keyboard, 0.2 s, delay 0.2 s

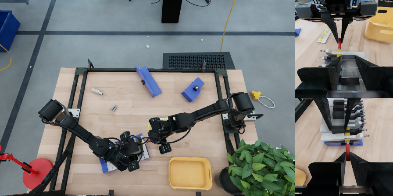R 13 959 195, -54 82 -18, -32 0 95, 9. L -52 946 146, 72 65 24, 30 1 -95, 35. Camera 1013, -1 91 42, 100 2 0

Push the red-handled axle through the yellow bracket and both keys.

R> a2 x9 L> x11
